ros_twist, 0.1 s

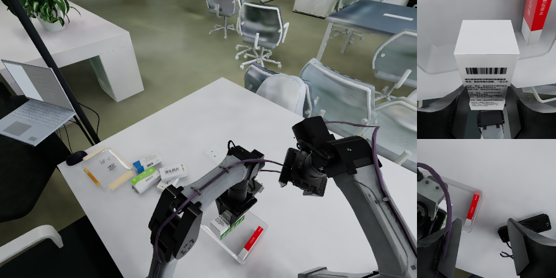R 230 -189 287, 42 -10 -90, -41 -91 -10, 61. L 209 1 141, -15 1 -99, -77 -62 11, 44. Camera -96 73 837, 70 -2 -72, -4 -100 -1

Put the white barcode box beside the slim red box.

right_twist: {linear: {x: 0.037, y: -0.089, z: 0.017}, angular: {x: -0.11, y: -0.01, z: 0.26}}
right_gripper: {position: 0.068}
left_twist: {linear: {x: -0.045, y: -0.059, z: -0.025}, angular: {x: -0.04, y: 0.00, z: 0.14}}
left_gripper: {position: 0.036}
